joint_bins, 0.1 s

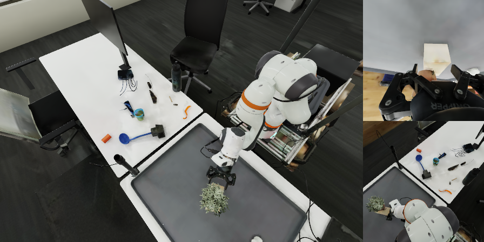R joints -27 22 11 -148 -50 212 5, 532 30 73, 57 30 -77, -48 88 -1, 88. Camera 771 -6 1002, -35 -38 -86, -74 67 0

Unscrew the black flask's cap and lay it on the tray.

128 128 128 128 128 128 128 254
